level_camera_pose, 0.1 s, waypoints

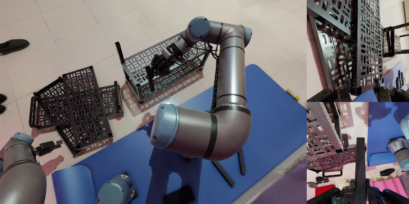R -13 643 421, -72 53 -45, 40 -21 -89, 22. L -515 879 126, 68 59 44, 56 -80 22, 48. Camera 1003, 0 92 40, 100 0 0
R497661355428553455540479411022 L371720281568559544556420522048

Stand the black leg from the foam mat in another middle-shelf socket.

R487656348426550454553500415000 L371720281568559544555420522048
